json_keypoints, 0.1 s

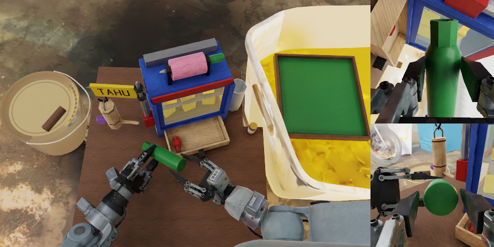R 333 106 154, 54 83 -16, 84 -54 0, 51. L 376 170 116, 83 -55 -1, 23 34 91, 38. Camera 94 79 969, 40 1 -92, 4 -100 0
{"right": {"points": [269.1, 6.6, 172.4, 303.7, 125.4, 153.8, 363.2, 86.9, 153.7]}, "left": {"points": [276.0, 236.5, 117.3, 382.9, 180.2, 142.7, 369.3, 160.4, 90.1]}}

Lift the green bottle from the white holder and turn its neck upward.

{"right": {"points": [265.4, 0.6, 175.0, 299.4, 119.8, 156.2, 360.2, 80.4, 156.1]}, "left": {"points": [276.2, 236.7, 117.6, 378.7, 174.0, 125.8, 374.0, 167.1, 107.6]}}
